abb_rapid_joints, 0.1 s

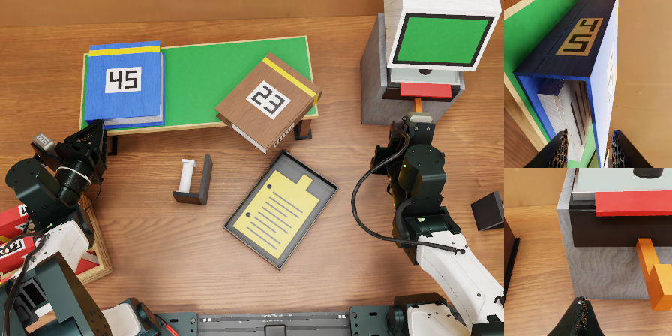R joints 4 68 22 23 8 3, 356 -249 162, 91 -8 -40, -8 -100 0, 0. L joints 29 85 27 38 44 -75, 373 325 174, 93 -27 -24, 22 -9 97, 28. Camera 16 22 931, 34 1 -94, -3 -100 -2
T_ROB_R: MoveAbsJ [4.5,68.4,21.8,22.8,8.0,3.2], vmax, fine, tool0;
T_ROB_R: g_MoveTo 0.0;
T_ROB_L: MoveAbsJ [29.3,84.9,27.3,38.1,44.1,-74.9], vmax, fine, tool0;
T_ROB_L: g_MoveTo 27.9;

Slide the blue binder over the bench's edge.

T_ROB_L: MoveAbsJ [29.4,86.6,28.4,37.8,45.7,-75.0], vmax, fine, tool0;
T_ROB_L: g_MoveTo 28.5;
